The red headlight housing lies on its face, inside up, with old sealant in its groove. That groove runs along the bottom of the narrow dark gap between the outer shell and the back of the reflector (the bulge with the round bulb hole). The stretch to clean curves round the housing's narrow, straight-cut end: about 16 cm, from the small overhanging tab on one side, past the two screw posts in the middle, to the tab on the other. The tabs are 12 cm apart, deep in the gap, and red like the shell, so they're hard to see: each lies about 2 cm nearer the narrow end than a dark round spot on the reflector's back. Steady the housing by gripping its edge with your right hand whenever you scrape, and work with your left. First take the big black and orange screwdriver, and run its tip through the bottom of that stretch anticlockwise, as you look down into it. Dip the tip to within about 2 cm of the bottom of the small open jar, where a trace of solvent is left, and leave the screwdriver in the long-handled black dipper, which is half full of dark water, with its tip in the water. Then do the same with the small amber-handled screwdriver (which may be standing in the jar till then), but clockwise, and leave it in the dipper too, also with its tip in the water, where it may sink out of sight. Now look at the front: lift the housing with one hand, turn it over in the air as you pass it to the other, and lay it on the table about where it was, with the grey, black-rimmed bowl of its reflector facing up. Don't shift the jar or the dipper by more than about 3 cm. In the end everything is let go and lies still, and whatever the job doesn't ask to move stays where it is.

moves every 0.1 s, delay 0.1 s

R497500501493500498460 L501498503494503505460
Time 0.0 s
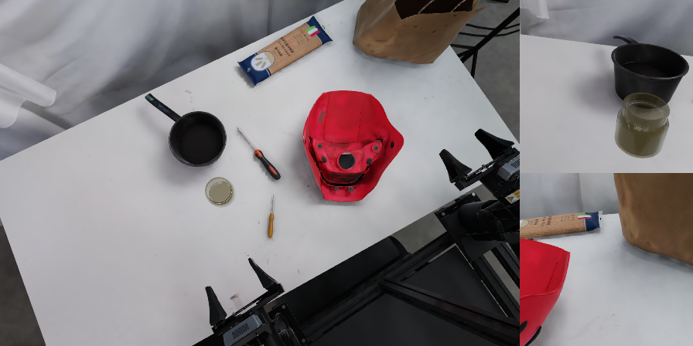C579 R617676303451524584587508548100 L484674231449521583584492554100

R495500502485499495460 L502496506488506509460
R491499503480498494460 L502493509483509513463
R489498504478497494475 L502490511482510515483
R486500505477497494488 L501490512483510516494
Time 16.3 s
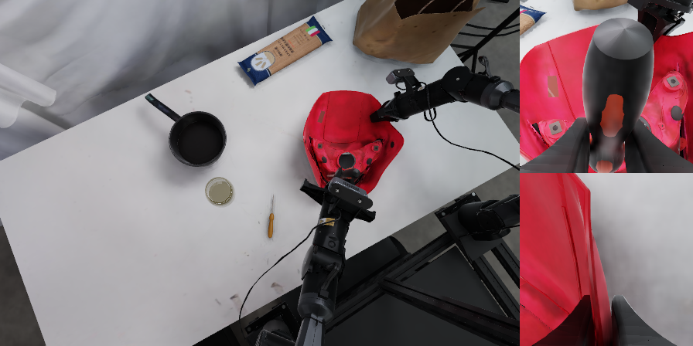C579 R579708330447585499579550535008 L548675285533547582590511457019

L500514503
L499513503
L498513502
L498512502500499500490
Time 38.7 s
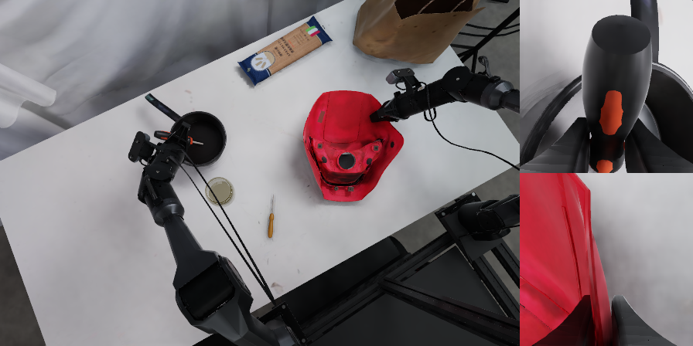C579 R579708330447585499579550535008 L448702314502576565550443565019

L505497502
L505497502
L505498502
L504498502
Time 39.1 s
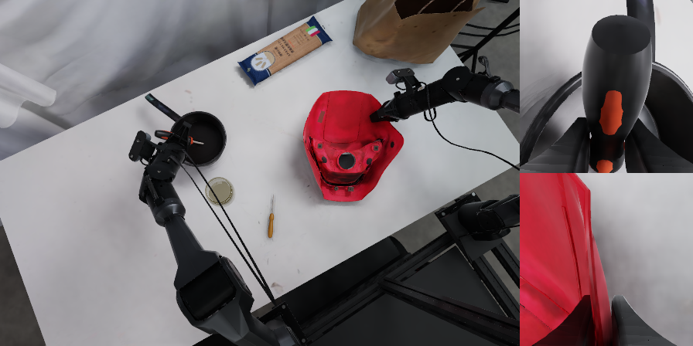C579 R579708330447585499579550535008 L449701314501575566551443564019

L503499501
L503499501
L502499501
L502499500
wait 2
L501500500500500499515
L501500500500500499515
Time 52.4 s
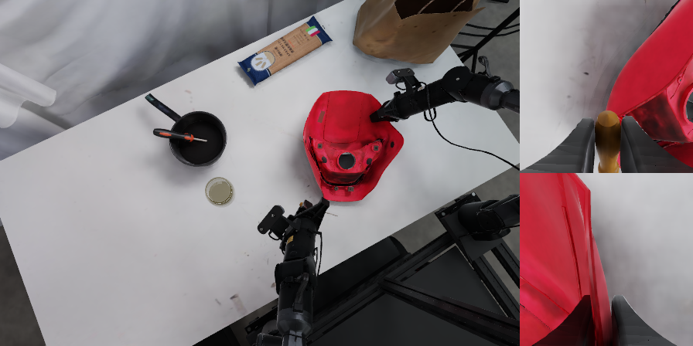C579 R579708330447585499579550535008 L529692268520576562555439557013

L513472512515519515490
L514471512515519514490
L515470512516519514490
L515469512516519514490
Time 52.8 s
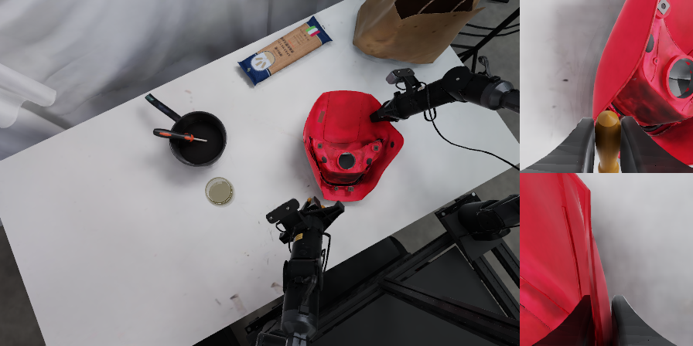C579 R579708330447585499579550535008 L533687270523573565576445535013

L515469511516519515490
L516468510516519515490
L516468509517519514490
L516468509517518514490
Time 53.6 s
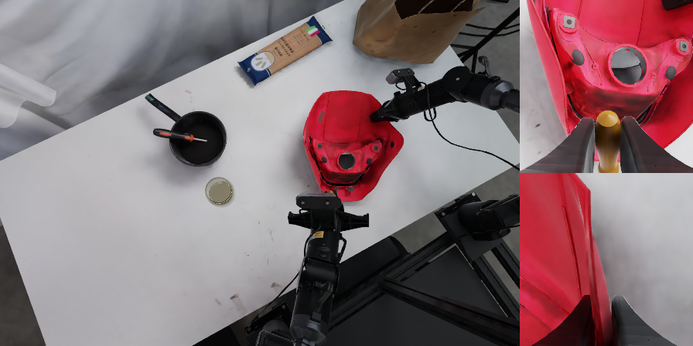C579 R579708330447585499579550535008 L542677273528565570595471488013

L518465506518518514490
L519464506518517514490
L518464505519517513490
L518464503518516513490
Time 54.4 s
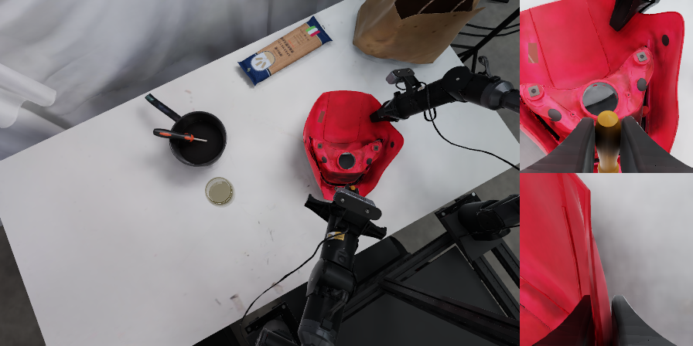C579 R579708330447585499579550535008 L550669275534559574591501458013

L504482502506501498490
L503482503506500497490
L503485503505500497490
L502489502503500498490
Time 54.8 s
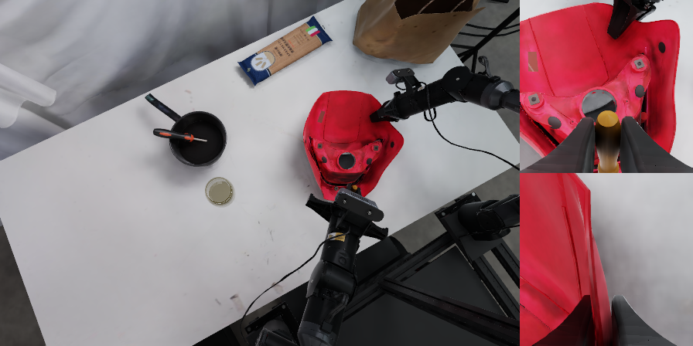C579 R579708330447585499579550535008 L550666275535556575590502457013

L502494501
L501498500
hold
hold
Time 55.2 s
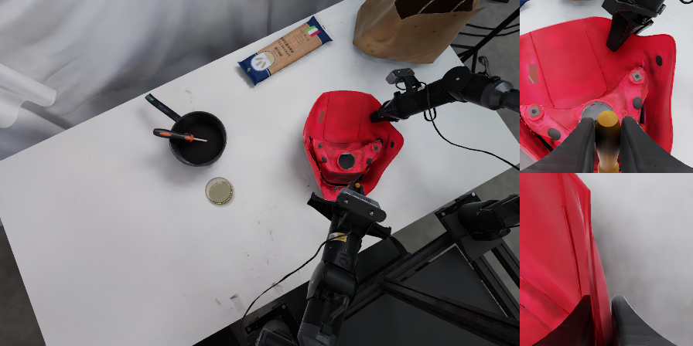C579 R579708330447585499579550535008 L551664275536554576590501457013

hold
L511507508504502498490
L522512516509504496490
L522514515508504497490
L524519514509505497490
L526521513511505496490
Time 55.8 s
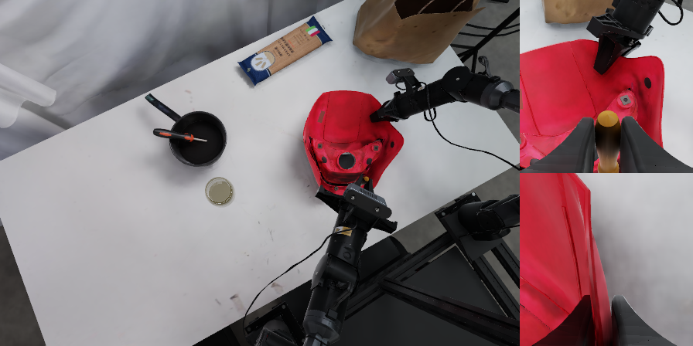C579 R579708330447585499579550535008 L557665280541545579588501453013

L529524511512505494490
L528524508513505493490
L521527506510504495490
L513528504507503497490
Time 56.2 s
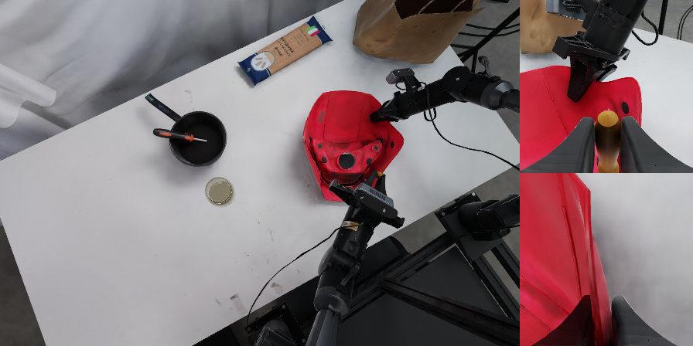C579 R579708330447585499579550535008 L567672284549531581585501448013

L507526502503501499490
L503524500
L501522499
L499520500
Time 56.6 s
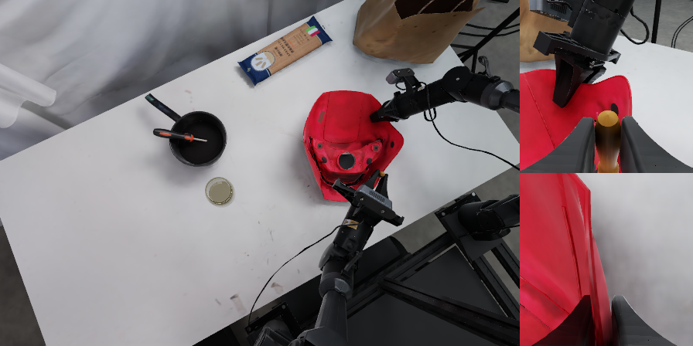C579 R579708330447585499579550535008 L570678285552525582584501446013

L498519499
L498517499
L498517499
L498517499
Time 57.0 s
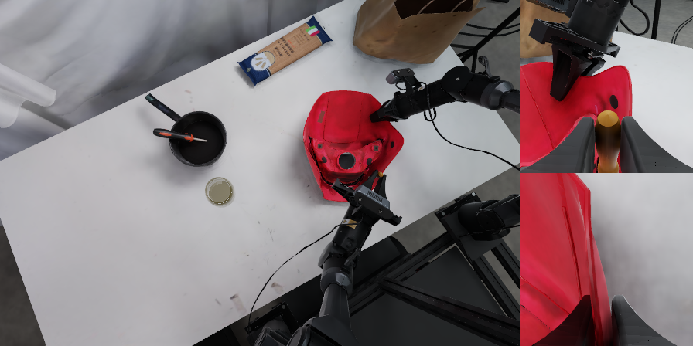C579 R579708330447585499579550535008 L571681285552525582584501446013

L497517499
L497514498
L497511498
L497509498
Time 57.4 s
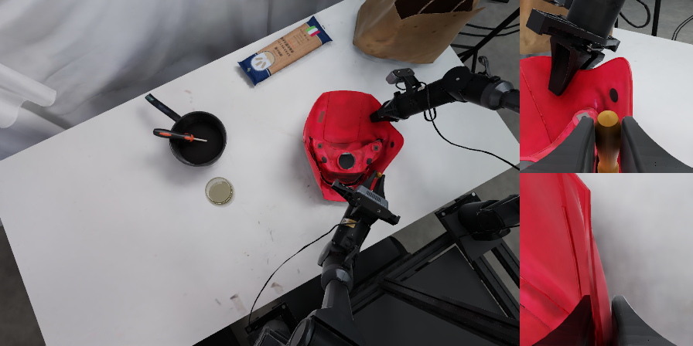C579 R579708330447585499579550535008 L571684286552525582584501446013

L497509498
L497509498
L496508498
L497507498
L498504499
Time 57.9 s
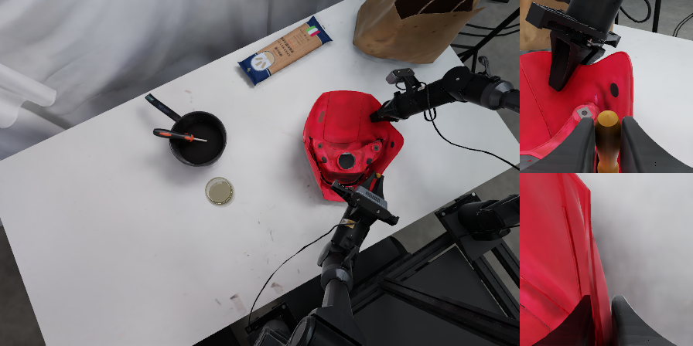C579 R579708330447585499579550535008 L570685285552526582584502446013

L498502500
hold
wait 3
L499503501
L499505502
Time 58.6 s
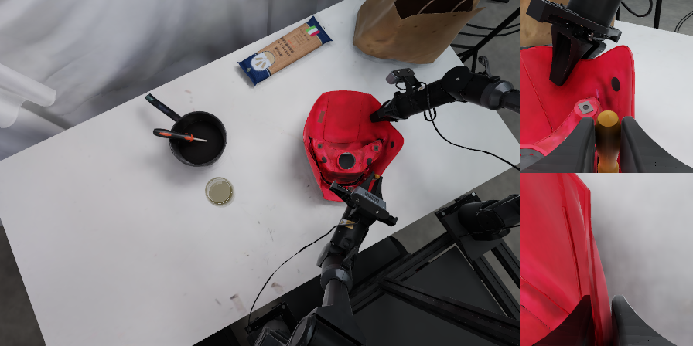C579 R579708330447585499579550535008 L570686285551527582584502446013

L499506503
L499507503
L500507503
L501506502
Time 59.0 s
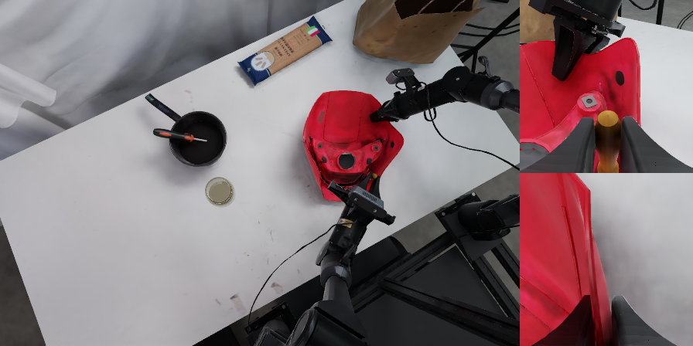C579 R579708330447585499579550535008 L569689286551527582585502447013

L502505502
L502505502
L502505502
L503505503
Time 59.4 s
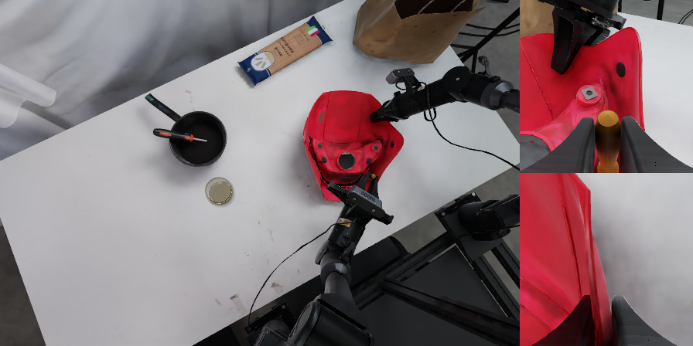C579 R579708330447585499579550535008 L570691286551527582585502447013

L503505503
L503504503
L504502505502501499490
L506501506
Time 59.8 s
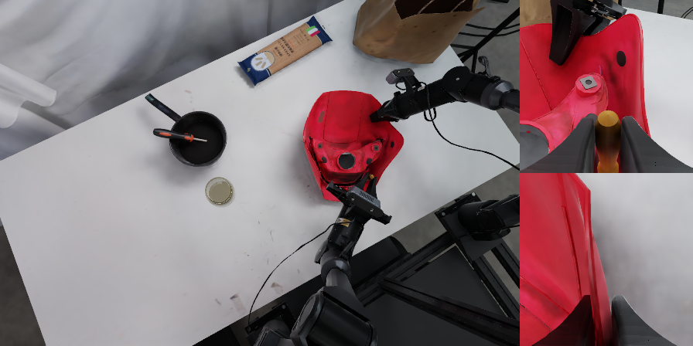C579 R579708330447585499579550535008 L570694286551528582585502447013

L506500506
L505498505
L504498504
L501498501
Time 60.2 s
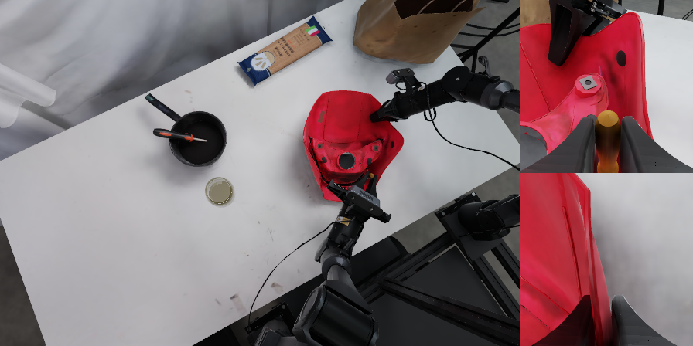C579 R579708330447585499579550535008 L570695287551527582585502447013

L499498498
L499498498
L498499496499500499490
L496500495
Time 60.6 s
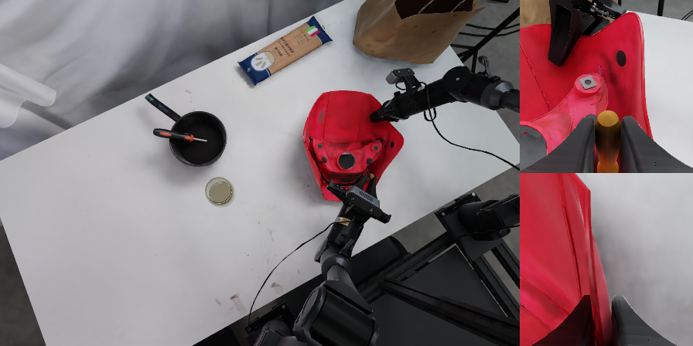C579 R579708330447585499579550535008 L570695287551526582585503447013

L496500495
L495500495498499498490
L494500495497498498490
L494500496497498498490
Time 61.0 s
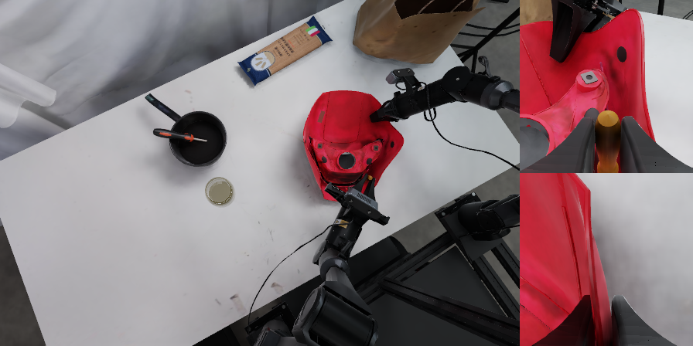C579 R579708330447585499579550535008 L569695285551527582585502447013

L493501497496498497490
L492501498494497496490
L492501498494497496490
L492501499494497497490
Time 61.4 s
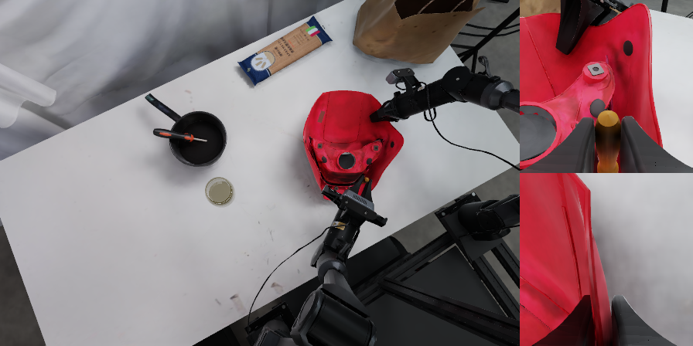C579 R579708330447585499579550535008 L567695285549528582586498449013

L492501500494497498490
L493501500495497498490
L492501500495497498490
L491501500495497498490
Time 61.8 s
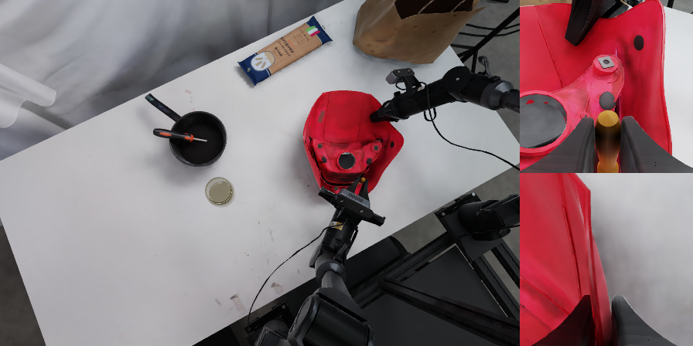C579 R579708330447585499579550535008 L565696285548531582587494452013

L491502499496497499490
L491502499496497499490
L491501500496497499490
L491502500495497499490
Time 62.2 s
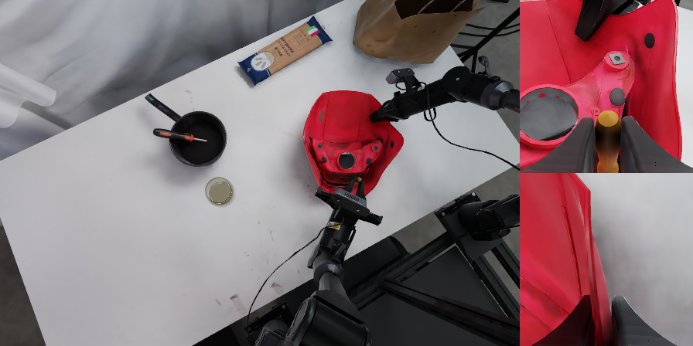C579 R579708330447585499579550535008 L562696285546533583589492454013

L491501500496497499490
L491501500497497499490
L492501500497498499490
L491501500497498500490
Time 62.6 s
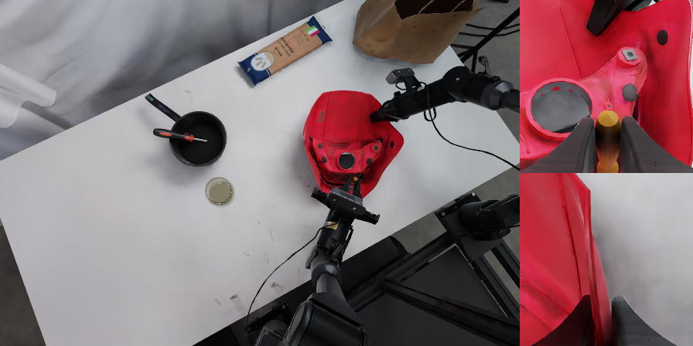C579 R579708330447585499579550535008 L560696285544535583590490457013

L490501499497497500490
L492501499498498500490
L492501499498498500490
L491501500498498500490
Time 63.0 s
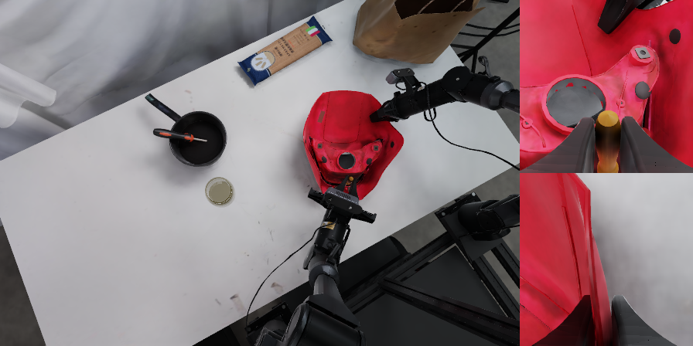C579 R579708330447585499579550535008 L557696285542536584591490459013

L492501499498498500490
L492501499498498499490
L491501499497498499490
L492500499497498500490
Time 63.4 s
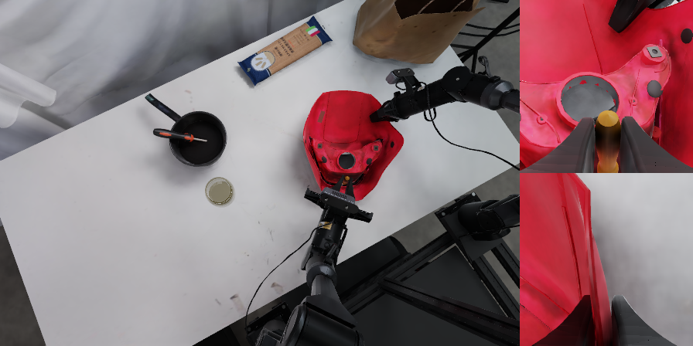C579 R579708330447585499579550535008 L555696285540536584592489461013

L492500499498498500490
L492501499498498500490
L493500499
L492500500498498500490
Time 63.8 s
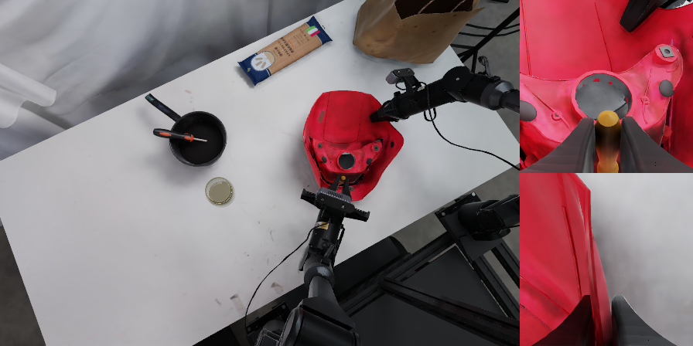C579 R579708330447585499579550535008 L552696286538537585593489464013

L491500500498498500490
L492501499498498500490
L492500499497498500490
L492500500497498500490
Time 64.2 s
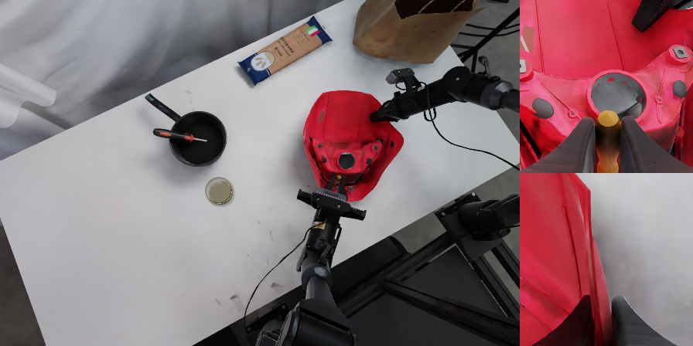C579 R579708330447585499579550535008 L550696286536538585593489466013

L493500500497498500490
L493500501497498500490
L493500502497498500490
L493500502497498500490
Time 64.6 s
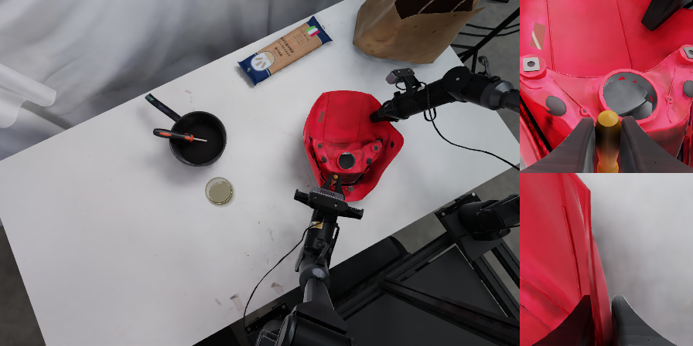C579 R579708330447585499579550535008 L548696286534539586594488469013

L493499503496498501490
L492499504495497501490
L493500504496498501490
L493500505496498502490
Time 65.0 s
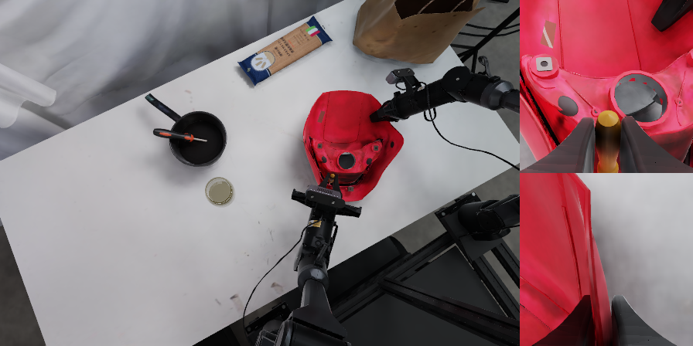C579 R579708330447585499579550535008 L546695287532541585595487471013

L493500506496498502490
L494500506496498503490
L494499507495499503490
L494499508495499504490
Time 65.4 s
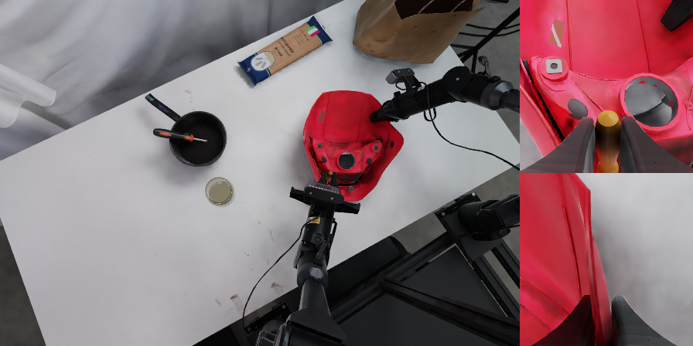C579 R579708330447585499579550535008 L544695289530545584595488473013

L495499507495499504490
L497498507497500504490
L497497508498501506490
L496496507502502506490
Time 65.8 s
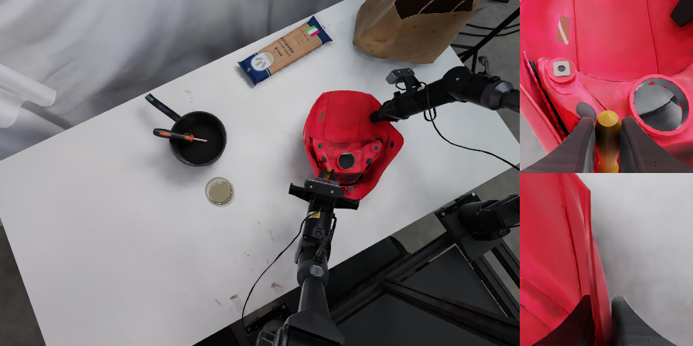C579 R579708330447585499580550535008 L544695291528549583596490473013

L496496506504503507490
L496496505506503506490
L497497505507503506490
L497497505507502505490
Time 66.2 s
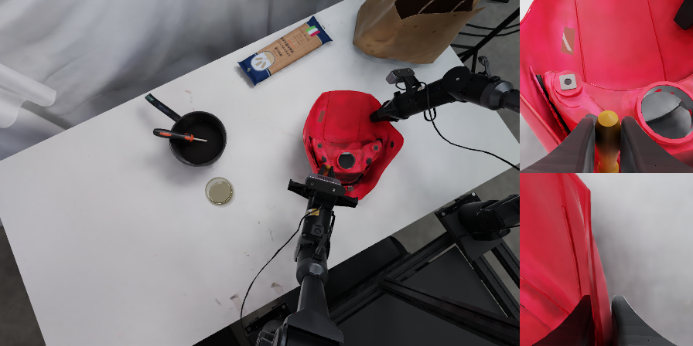C579 R579708330447585499580550535008 L543694292527546585596497471013

L497498505506502504490
L498499503504501503490
L499499502
hold
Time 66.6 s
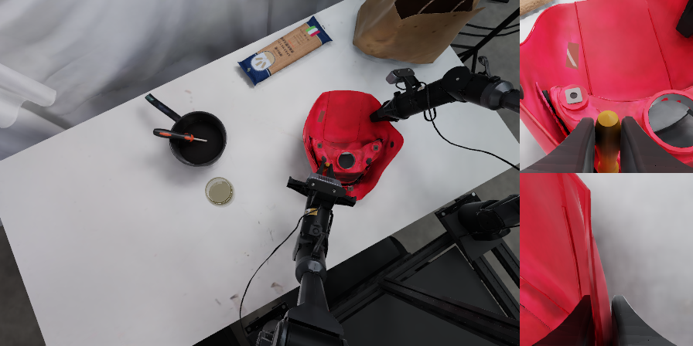C579 R579708330447585499580550535008 L542693293527542587595502469013

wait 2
L502495496500501500490
L505488491501502499490
L505480491
L504474493
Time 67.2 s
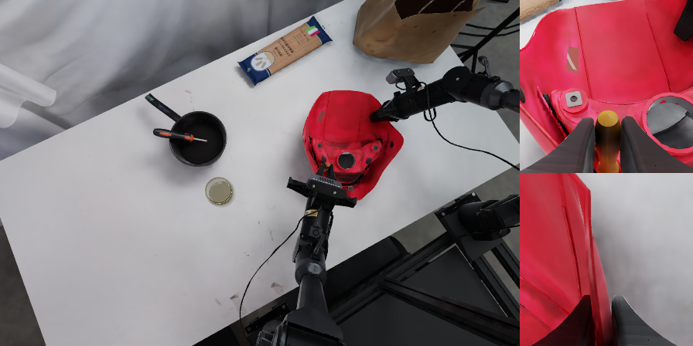C579 R579708330447585499580550535008 L542691293528541587595502469013

L501466496
L498458499499500500490
L484461499500496500490
L472469496500493500490
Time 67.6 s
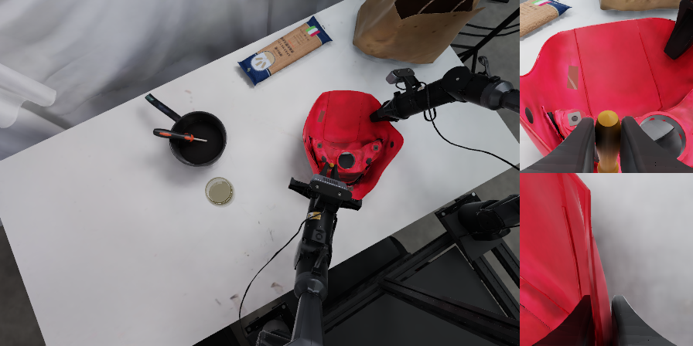C579 R579708330447585499580550535008 L541679291527541587595503469013

L472481496499493500490
L468489495499491499490
R503501502 L459494494499489500490
R505501504 L449497492499487501490
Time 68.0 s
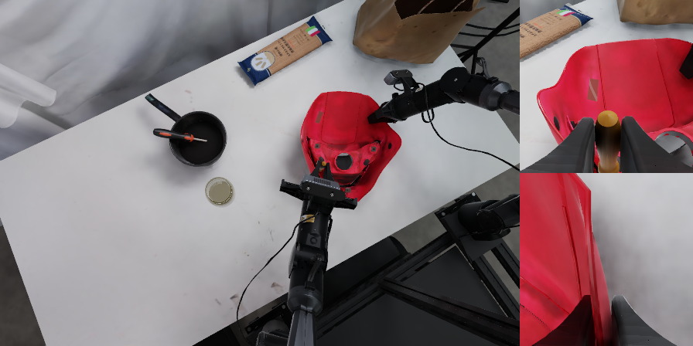C579 R577707328446584498579552532008 L535674290523540589597501475013

R508502506504498498493 L457502493498489503490
R510503507505497498493 L453504492498489504490
R511503508506495497493 L446506490497487506490
R512504508506495497493 L437506489497484506490
